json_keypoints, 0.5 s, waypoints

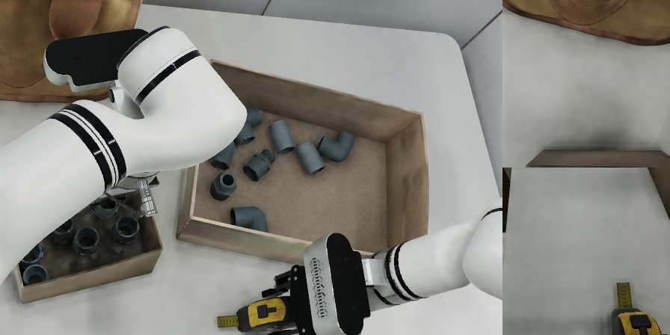R 261 -115 41, 1 34 -94, 100 1 2, 45. L 396 90 104, 11 3 -99, 20 -98 -1, 24. Camera 127 190 855, 35 -32 -88, -13 -95 29
{"right": {"points": [259.9, -155.8, 154.0, 228.7, -115.1, 40.7, 294.2, -114.6, 41.8]}, "left": {"points": [382.1, 86.0, 222.9, 400.2, 68.1, 103.6, 391.3, 111.0, 103.9]}}

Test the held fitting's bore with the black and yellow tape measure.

{"right": {"points": [257.4, -166.0, 225.9, 236.2, -135.1, 108.0, 294.4, -124.4, 115.5]}, "left": {"points": [386.4, 86.4, 164.8, 401.3, 79.5, 45.5, 397.3, 99.1, 45.6]}}
